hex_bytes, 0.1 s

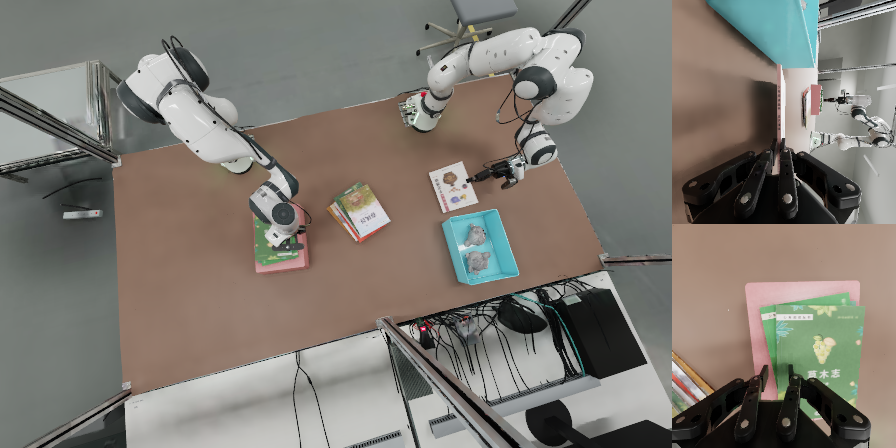R -206 1023 170, -13 99 0, -99 -13 -7, 33. L 679 1095 456, -90 36 -24, -35 -93 -9, 6. Camera 1167, 0 98 20, 100 0 0

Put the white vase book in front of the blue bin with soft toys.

8038008198008008009A18027F080580D8007FCF91
